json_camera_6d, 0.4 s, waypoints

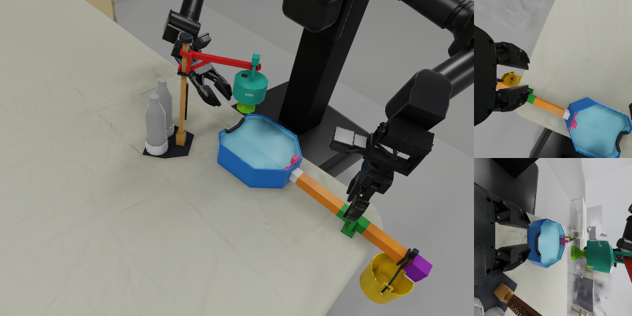R -48 -202 1221, 62 78 -4, -66 49 -58, 40. L 279 121 866, -21 65 73, 33 -66 68, 44. Camera 865, 13 -68 -72
{"right": {"position": [-0.048, -0.202, 1.221], "rotation": [0.431, -0.384, -0.817, -0.657, 0.487, -0.575], "gripper": 0.040}, "left": {"position": [0.279, 0.121, 0.866], "rotation": [-0.921, -0.383, 0.074, 0.327, -0.656, 0.680], "gripper": 0.044}}

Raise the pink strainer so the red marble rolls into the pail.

{"right": {"position": [-0.048, -0.202, 1.221], "rotation": [0.431, -0.383, -0.817, -0.657, 0.487, -0.575], "gripper": 0.040}, "left": {"position": [0.281, 0.123, 0.863], "rotation": [-0.928, -0.367, 0.068, 0.311, -0.659, 0.685], "gripper": 0.044}}
